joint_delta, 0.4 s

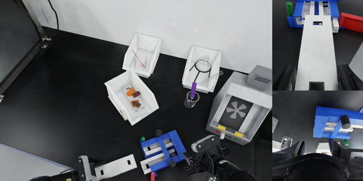R joints 8 94 -64 34 38 -57, 384 -159 142, 45 42 -79, -70 71 -3, 49. L joints -8 84 -12 59 -46 -25, 239 128 67, 53 -69 -49, -80 -61 -1, 47. Camera 171 -8 790, 51 16 -84, 30 -95 1

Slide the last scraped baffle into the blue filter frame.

R457539505597647244499 L502509509502510505456
